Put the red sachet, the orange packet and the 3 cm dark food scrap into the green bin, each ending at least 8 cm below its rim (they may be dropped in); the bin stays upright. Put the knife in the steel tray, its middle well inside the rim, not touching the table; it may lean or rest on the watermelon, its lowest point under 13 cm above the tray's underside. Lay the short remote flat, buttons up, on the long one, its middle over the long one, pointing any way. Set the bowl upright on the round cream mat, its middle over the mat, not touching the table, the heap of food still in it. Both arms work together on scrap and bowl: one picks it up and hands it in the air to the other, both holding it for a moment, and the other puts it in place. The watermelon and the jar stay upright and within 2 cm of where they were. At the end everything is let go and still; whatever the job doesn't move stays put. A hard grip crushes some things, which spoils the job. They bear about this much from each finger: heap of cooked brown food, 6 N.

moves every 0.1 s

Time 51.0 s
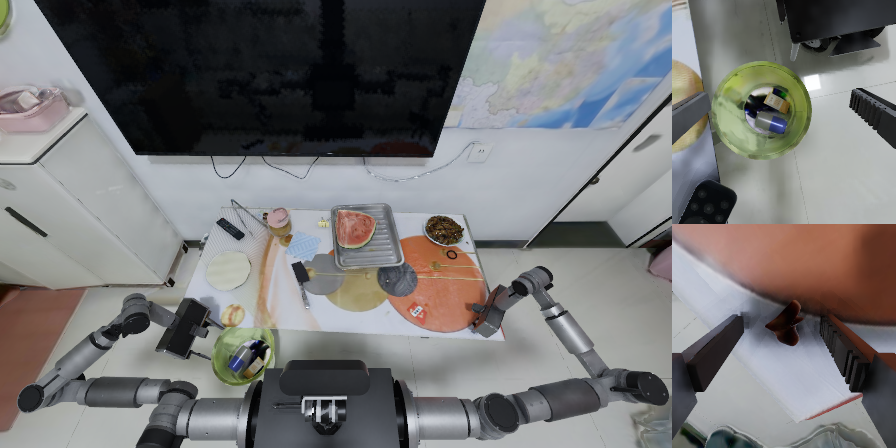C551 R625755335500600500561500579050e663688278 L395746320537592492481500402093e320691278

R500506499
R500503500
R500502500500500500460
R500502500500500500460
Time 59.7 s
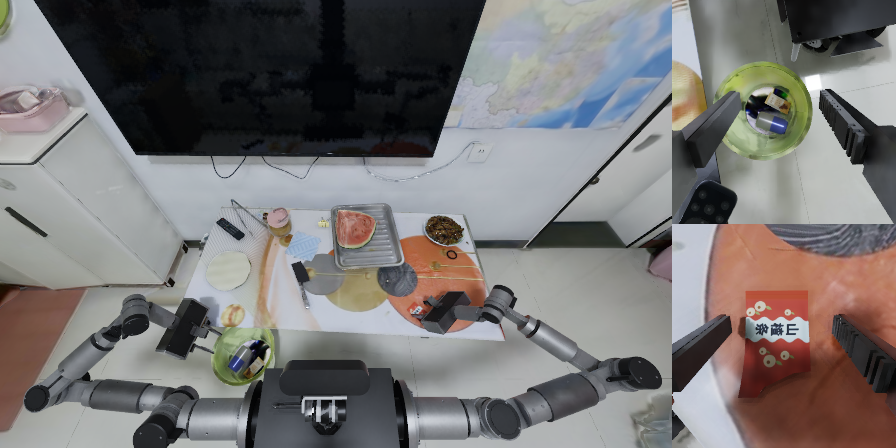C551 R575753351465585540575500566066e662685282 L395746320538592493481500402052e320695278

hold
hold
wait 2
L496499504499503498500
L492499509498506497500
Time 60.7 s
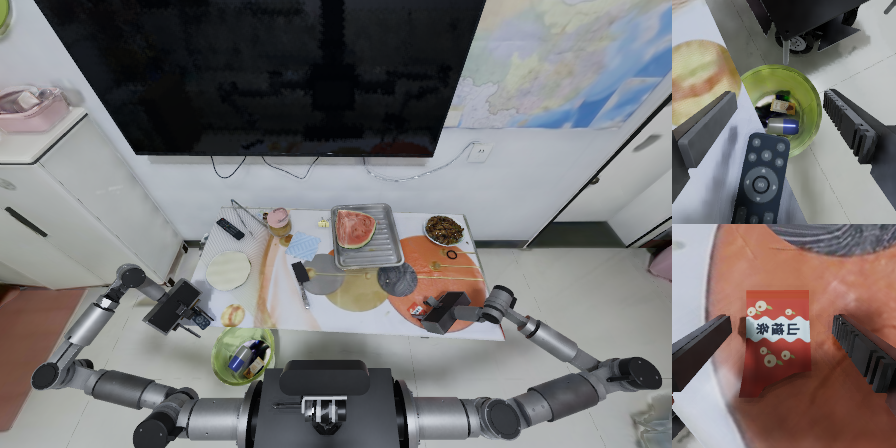C551 R575753351465585540575500566066e662685282 L381744334547584474451500413058e324689290

L467503532495518491500
L470507529496513494500
L477511523497507497500
L482514518498502499500
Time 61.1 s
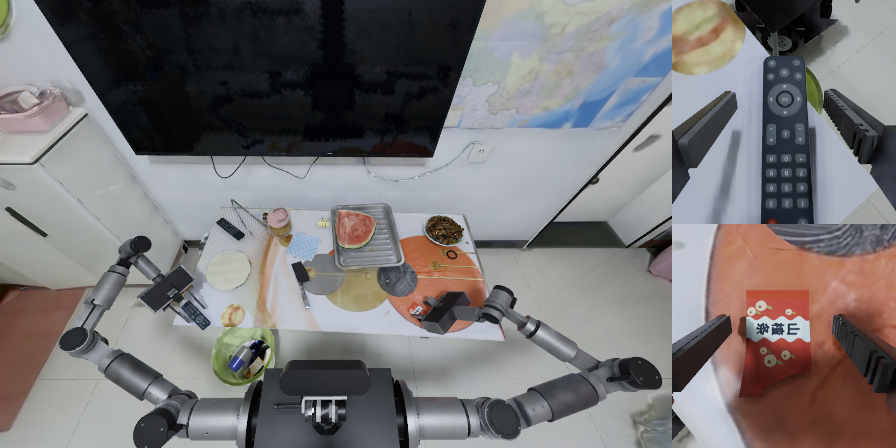C551 R575753351465585540575500566066e662685282 L369748346548579462437501422058e332684307

L488511512
L493508506
L497504503
hold
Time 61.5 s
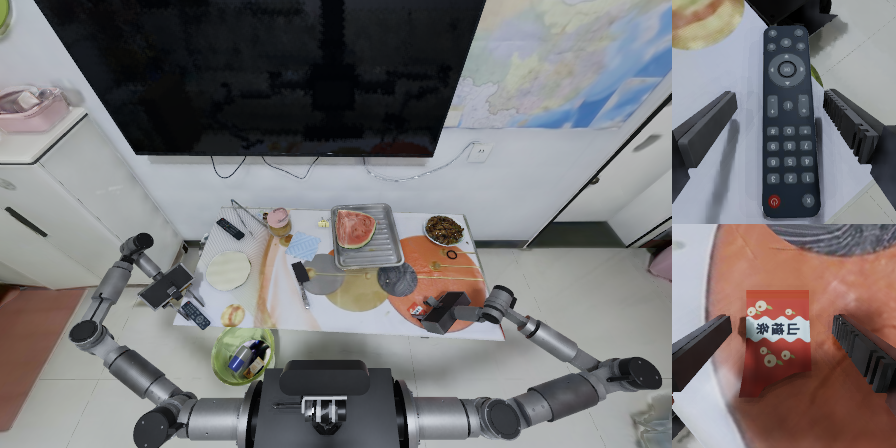C551 R575753351465585540575500566066e662685282 L367750349548579462437500422058e334685311

hold
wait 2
L500502497
L501505495
L501509496
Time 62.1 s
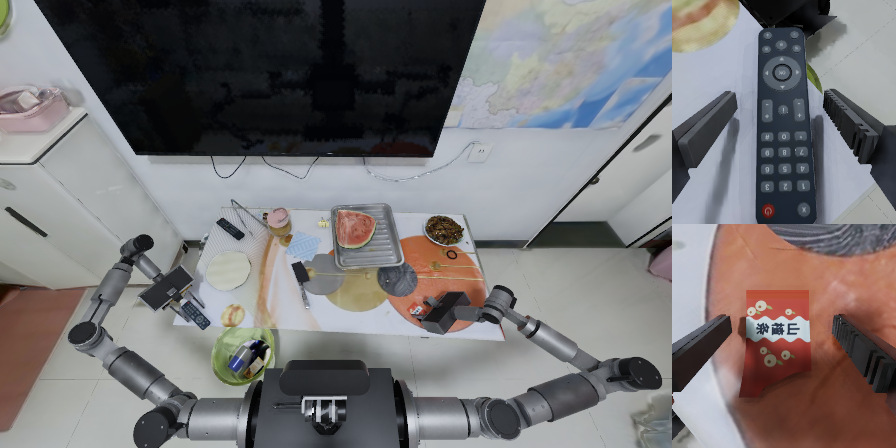C551 R575753351465585540575500566066e662685282 L367751347548578461437500423058e333686310

L500511497
L500508498
L500506500
L500503500500500500460
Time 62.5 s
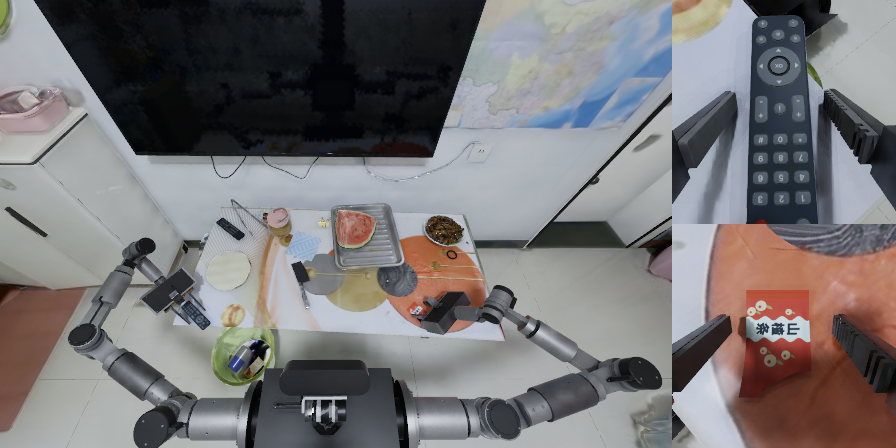C551 R575753351465585540575500566066e662685282 L367755347548578461437500422053e333687309

L500502500500500500460
L500501500500500500460
L500500500500500500464
L500500500500500500464
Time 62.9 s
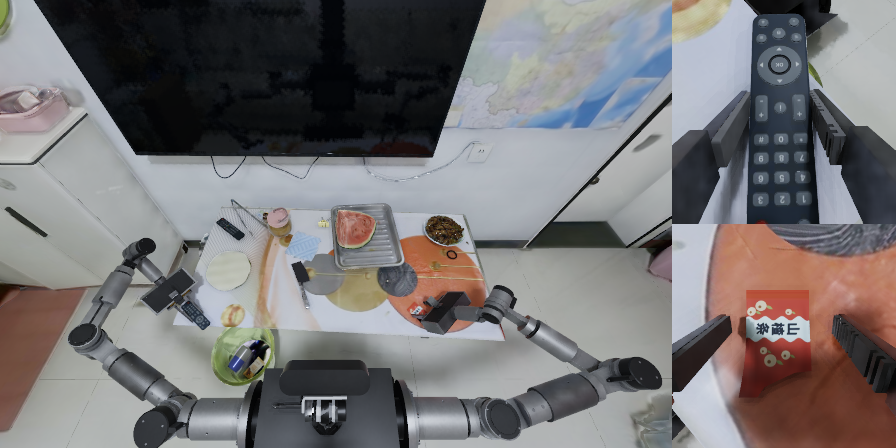C551 R575753351465585540575500566066e662685282 L367755347548578461437500422037e333687309

L500500501500500500464
L500496501
L500491500
L500483504500497500490
L501476507500494500490
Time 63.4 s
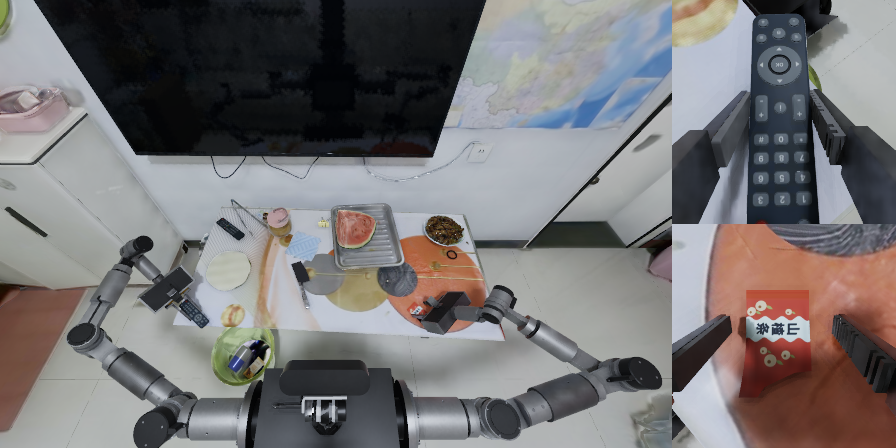C551 R575753351465585540575500566066e662685282 L367751347549579462439499421037e333686309

L502479518500486500490
L503484529500478500490
L504490537501471500490
L504494540501469500490
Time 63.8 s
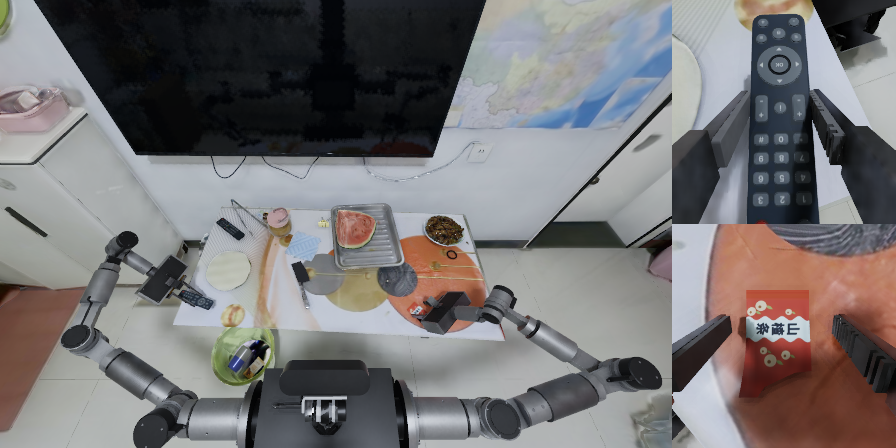C551 R575753351465585540575500566066e662685282 L368745358557579478466499406037e332684307

L502495541501468500490
L503495541500467500490
L503495542500467500490
L502494542501468500490
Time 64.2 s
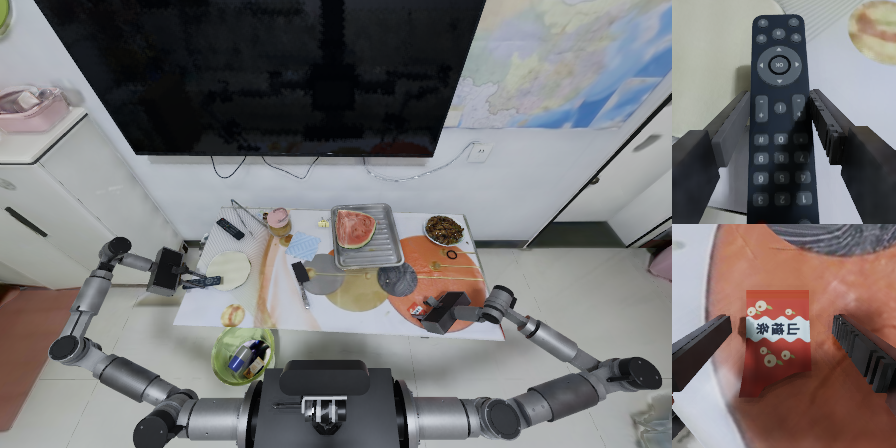C551 R575753351465585540575500566066e662685282 L370743378560579512521499402037e328684301

L502494542501468500490
L502495542501468500490
L502495542501468500490
L502495542501468500490
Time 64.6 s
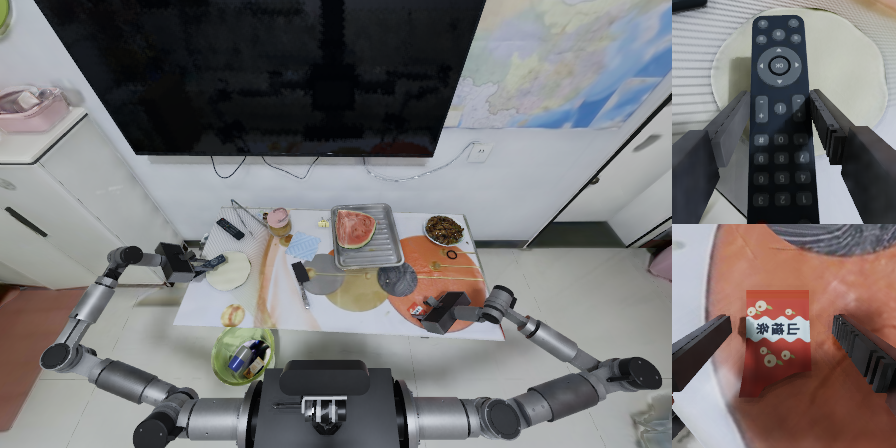C551 R575753351465585540575500566066e662685282 L371741396547579539565499424037e327683297

L502495542501468501490
L502495542501468501490e509479513
L502495543501468501490e515473520
L502493543502469501490
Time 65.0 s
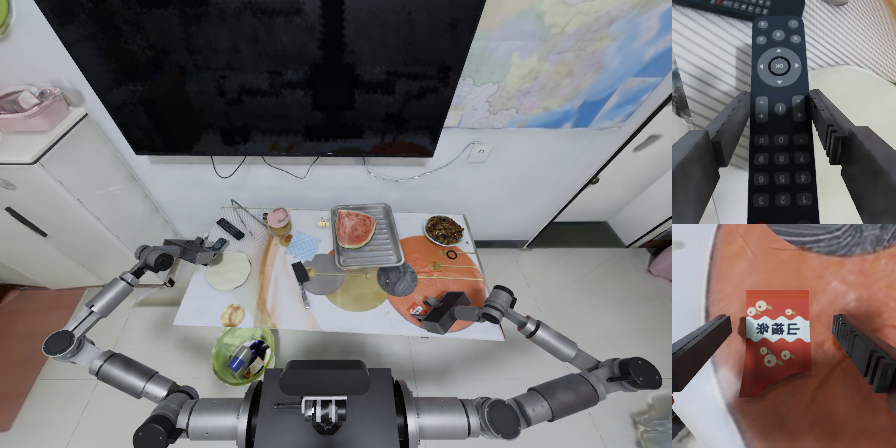C551 R575753351465585540575500566066e662685282 L372740412526579555592499460037e330677302

L503494542501469501490
L503495542500469502490
L503497541500471502490
L503499539500472501490
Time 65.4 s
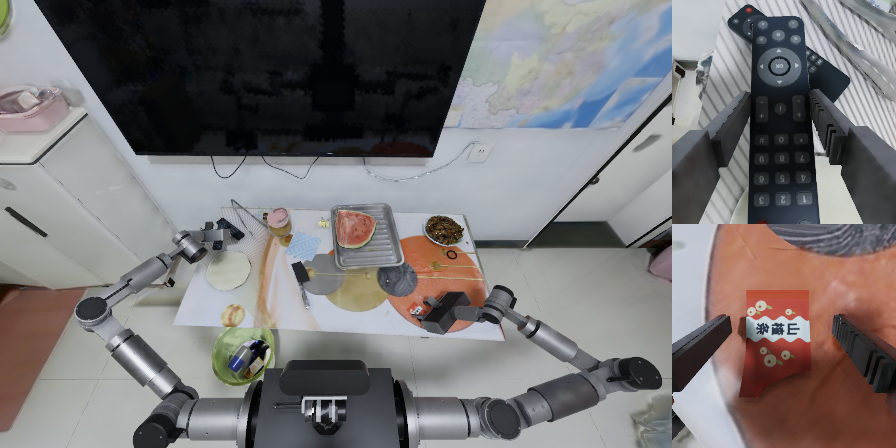C551 R575753351465585540575500566066e662685282 L374738430498579562600499505037e347666318

L504505536500477501490
L505513534500482501490
L504519530500486501490
L503520527500488501490
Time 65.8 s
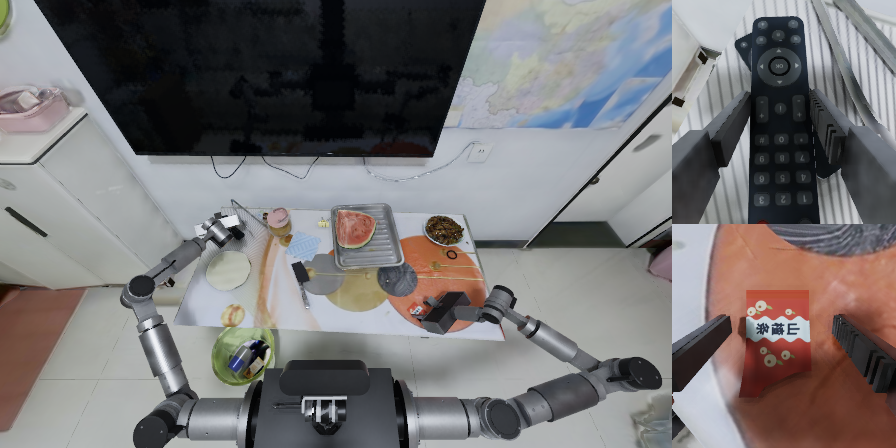C551 R575753351465585540575500566066e662685282 L374743446477578558593500537037e370668335

L503520522499491500490
L504519517499493500490
L503515509500496500490
L503512503
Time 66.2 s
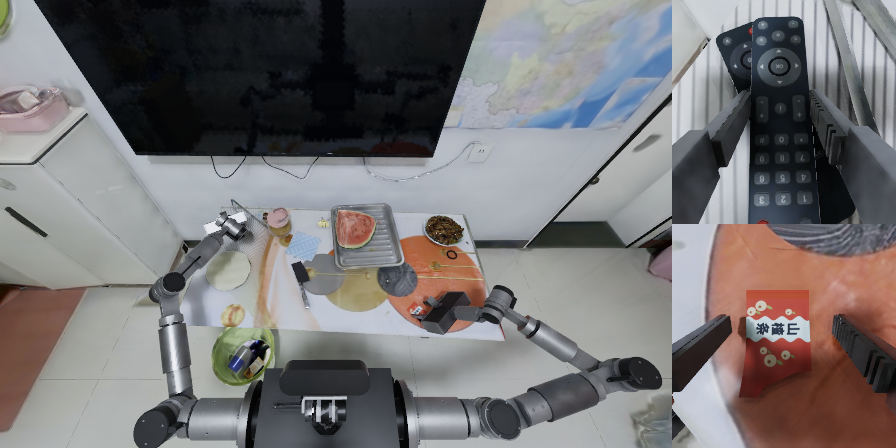C551 R575753351465585540575500566066e662685282 L375750452472579555589500545037e381677341

L500506501
L500502501
L500501500500500500520
L500502500500500500520
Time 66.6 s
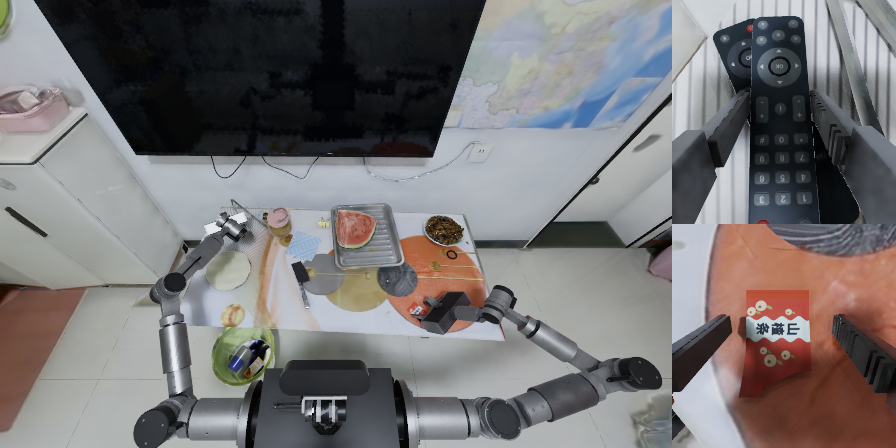C551 R575753351465585540575500566066e662685282 L375750452472578555589500545039e381678341

L500501500500499500517
hold
hold
hold
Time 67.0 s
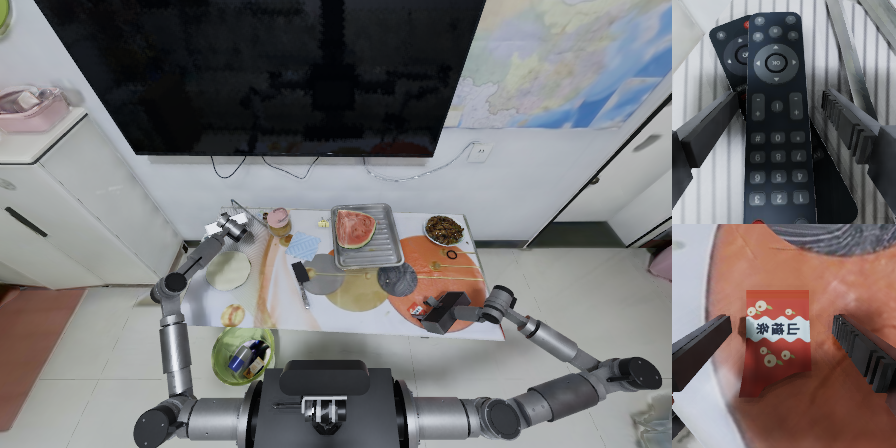C551 R575753351465585540575500566066e662685282 L375751452472578555589500545056e381678341

hold
R498501500 L500497499
R497503499 L501495499
R497507499 L502489496
R498509499501501501500 L503484494
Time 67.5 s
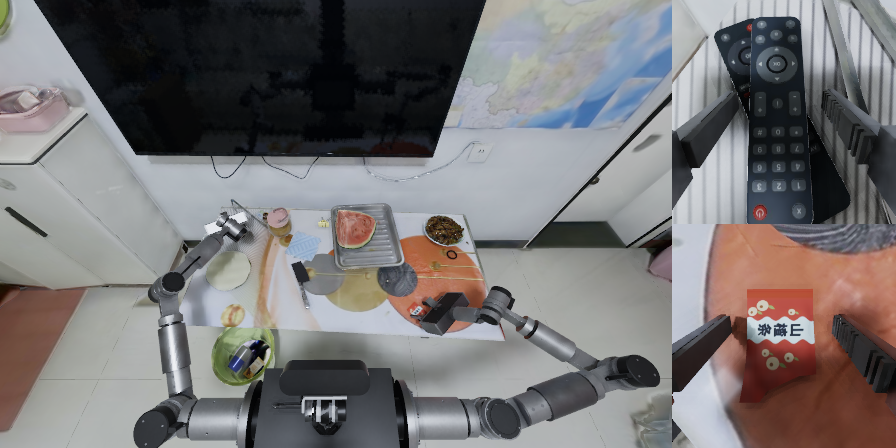C551 R574755350465585540575500566066e661686283 L376749451472579555589500545056e381676341

R499507499 L505477489
R500504499 L508475484
R500502500500500500460 L511474480
R500502500499500500460 L512472476
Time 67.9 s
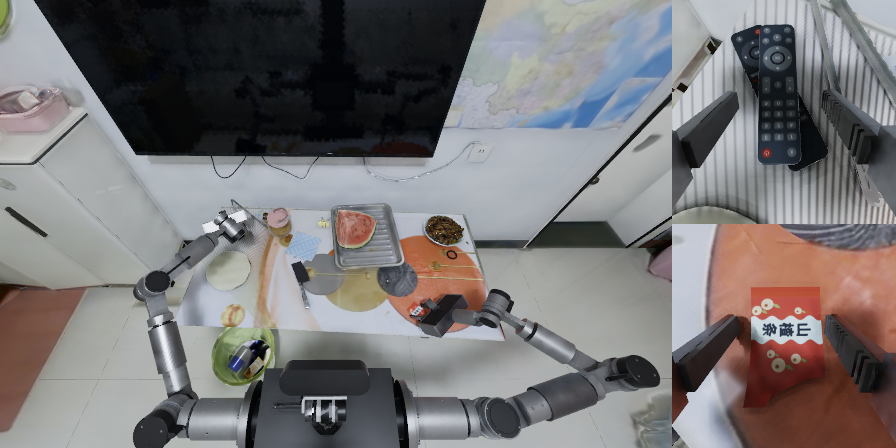C551 R574756350464584541575500566052e662686282 L380738443472579555589500545056e377665336

R500502500499500500460 L511474478
R500500500500500500460 L510478481
R501501499500500499460 L507485487
R501501499500500499460 L504490492
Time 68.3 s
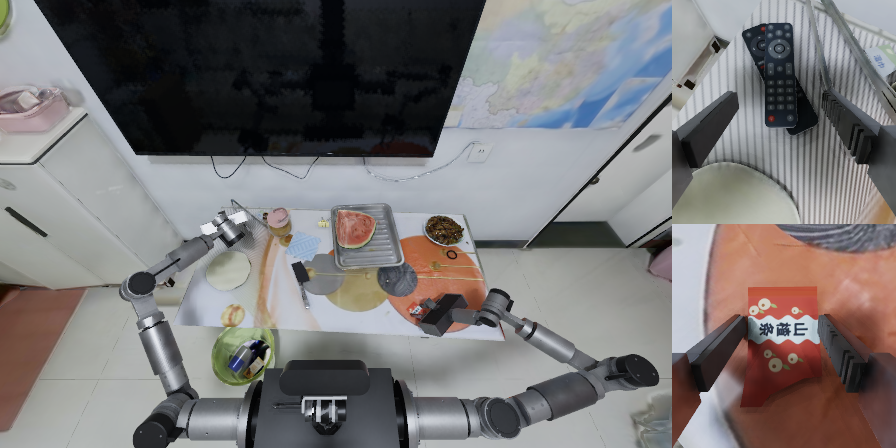C551 R573756351464584541575500566047e662686282 L383731436472579555589500545056e374657332

L501495496
hold
hold
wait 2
R499496500
